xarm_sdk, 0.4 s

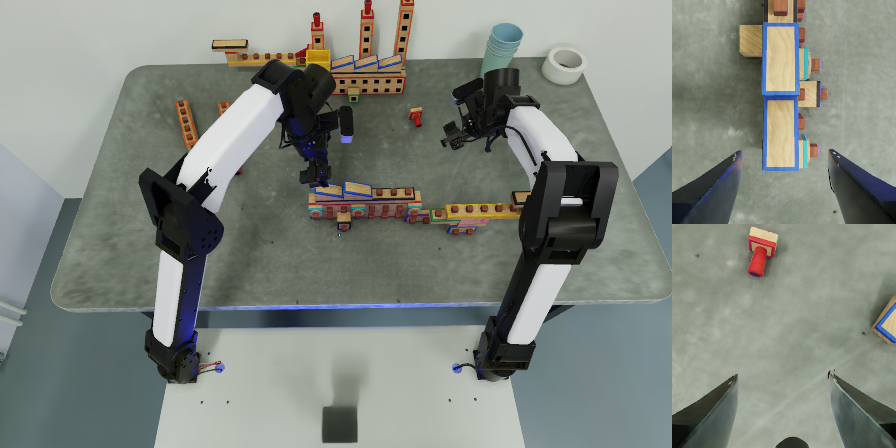R 506 -297 111, 55 12 -83, 41 -90 14, 53. L 352 23 167, -1 -25 -97, -100 -2 1, 53. Camera -125 -9 823, 48 1 -88, -1 -100 -1
right.set_servo_cartesian([506.3, -296.6, 111.3, 170.5, -33.2, 29.6])
right.set_gripper_position(514)
left.set_servo_cartesian([352.3, 22.8, 166.8, 179.4, -14.4, -88.7])
left.set_gripper_position(514)

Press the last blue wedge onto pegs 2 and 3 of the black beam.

right.set_servo_cartesian([538.7, -326.2, 99.1, 172.1, -38.0, 16.4])
right.set_gripper_position(521)
left.set_servo_cartesian([352.3, 22.7, 166.8, 179.4, -14.4, -88.7])
left.set_gripper_position(518)
